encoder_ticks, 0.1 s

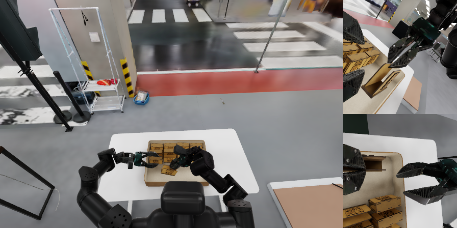R joints -34 -21 40 -125 28 74 87, 399 30 214, 6 65 -76, 99 -11 -1, 3. L joints -76 52 -108 -62 25 -70 -27, 442 115 224, 1 -96 -28, -66 20 -72, 48. Camera -98 42 1249, 69 -3 -72, -5 -100 -1
1658,1812,2504,621,2370,2885,3034,3,1182,2634,819,1343,2335,1253,1746,48

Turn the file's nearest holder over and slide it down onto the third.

1755,1814,2323,660,2267,2717,3029,0,1212,2611,771,1372,2513,1233,1656,49
